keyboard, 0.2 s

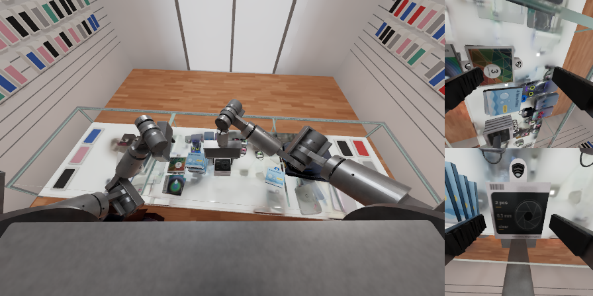R 2 696 381, 0 100 1, 100 0 0, 89. L -263 665 434, 0 97 26, 0 -26 97, 96. Base. Head 0 56. Camera 768, 0 83 56, 100 0 0

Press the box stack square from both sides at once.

R> d21 r1 w1 x2 L> x1 B 0 0 0.1
